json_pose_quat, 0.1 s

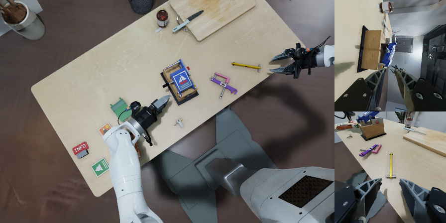R 354 -376 66, 47 53 -71, 75 -67 0, 40. L 457 108 126, 21 -96 -18, 7 -17 98, 22. Camera 304 207 903, 14 -9 -99, -52 -85 0
{"right": {"position": [0.354, -0.376, 0.066], "rotation": [0.158, -0.843, -0.377, -0.350], "gripper": 0.040}, "left": {"position": [0.457, 0.108, 0.126], "rotation": [0.639, 0.761, 0.098, 0.059], "gripper": 0.022}}

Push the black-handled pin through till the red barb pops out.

{"right": {"position": [0.361, -0.368, 0.052], "rotation": [0.158, -0.840, -0.376, -0.357], "gripper": 0.028}, "left": {"position": [0.457, 0.109, 0.126], "gripper": 0.023}}
